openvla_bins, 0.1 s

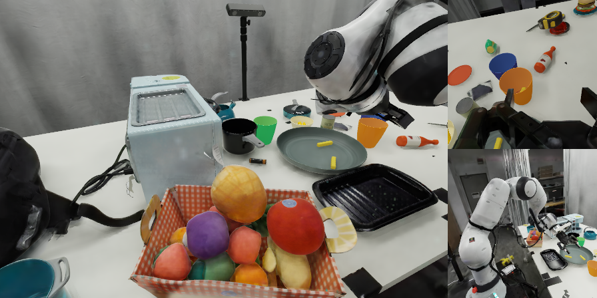R 406 -90 556, 75 15 64, 45 60 -66, 88. Camera 380, -4 -85 -52

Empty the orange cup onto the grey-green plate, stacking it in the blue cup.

132 131 135 126 126 116 255
